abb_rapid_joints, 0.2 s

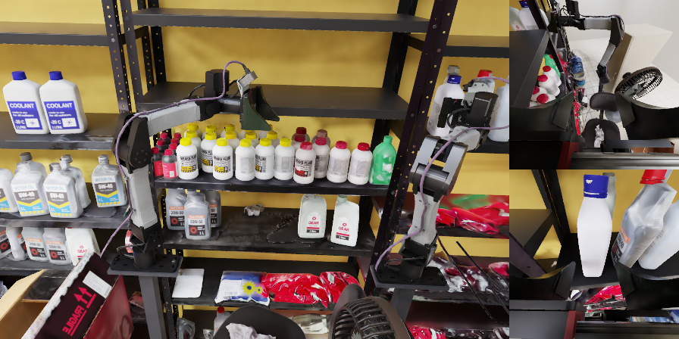R joints -41 72 68 8 -34 -1, 368 -595 597, 99 -12 5, -12 -99 5, 86. L joints -39 88 89 -4 67 2, 210 31 615, -27 -96 -2, -96 27 2, 87. Camera -806 45 986, 88 3 -47, 4 -100 2
T_ROB_R: MoveAbsJ [-41.1,72.4,67.8,8.0,-34.2,-0.8], vmax, fine, tool0;
T_ROB_R: g_MoveTo 86.2;
T_ROB_L: MoveAbsJ [-39.1,88.3,89.3,-3.8,66.5,1.5], vmax, fine, tool0;
T_ROB_L: g_MoveTo 87.0;

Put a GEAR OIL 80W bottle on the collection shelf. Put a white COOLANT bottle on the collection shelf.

T_ROB_R: MoveAbsJ [-42.6,71.0,65.2,1.0,-37.2,-0.2], vmax, fine, tool0;
T_ROB_R: g_MoveTo 87.0;
